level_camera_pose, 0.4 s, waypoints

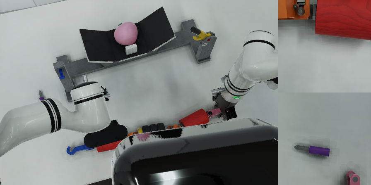R 219 898 305, 0 100 0, 33 0 -94, 22. L -131 906 339, -12 92 36, -95 0 -30, 11. Camera 922, 0 93 37, 100 0 0
R555725326500600500533500406022 L467727335488592536405500470011

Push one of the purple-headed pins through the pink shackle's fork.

R555723326501600500533500406023 L468723335489593536405500470000
